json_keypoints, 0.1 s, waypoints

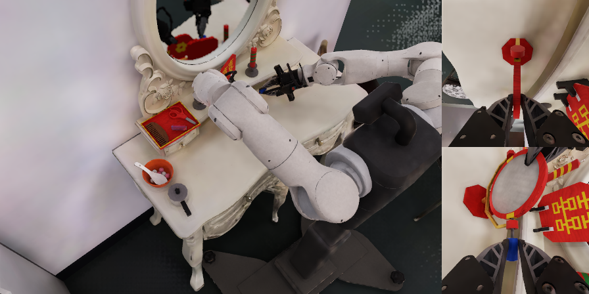R 499 -112 246, 59 57 -57, 66 7 75, 15. L 488 17 289, 8 -59 -80, 99 16 -1, 9. Camera -124 614 1357, 41 -33 -85, -63 -77 0
{"right": {"points": [428.3, -180.1, 315.0, 488.0, -113.5, 233.1, 511.0, -111.0, 259.4]}, "left": {"points": [478.4, 87.6, 385.3, 502.6, 19.3, 288.5, 474.1, 14.8, 288.9]}}

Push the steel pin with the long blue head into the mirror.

{"right": {"points": [427.2, -178.6, 314.6, 490.7, -109.9, 238.8, 503.8, -108.3, 253.8]}, "left": {"points": [478.6, 87.4, 385.3, 498.6, 18.2, 288.7, 478.8, 15.1, 288.9]}}
